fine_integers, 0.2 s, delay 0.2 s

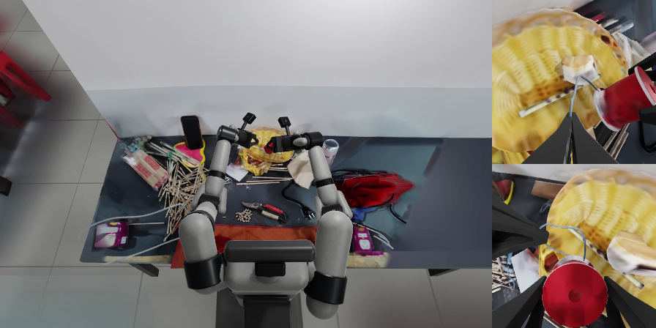R 571 -68 136, 41 55 -72, 37 -83 -42, 48. L 599 4 121, 22 -68 -70, -65 -63 41, 0. Camera -145 35 1221, 50 1 -87, -1 -100 -2
57139,-6769,13587,-24834,-3361,-7032,4823,59892,354,12071,23031,-7653,6124,0

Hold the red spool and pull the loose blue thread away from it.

56132,-6187,13854,-24704,-3472,-7123,3689,60069,181,12029,22969,-7668,6063,0
